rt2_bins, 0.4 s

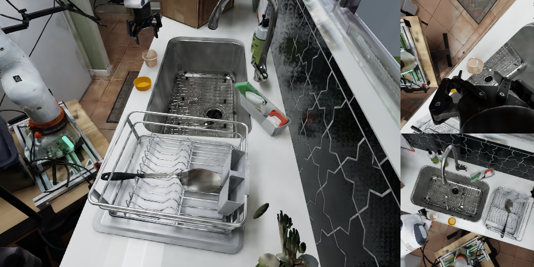R 498 7 370, 0 0 -100, 100 -8 0, 89. Camera 28 -891 895, 43 49 -76, 76 -66 0

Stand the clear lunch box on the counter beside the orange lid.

0 128 128 128 128 128 128 1
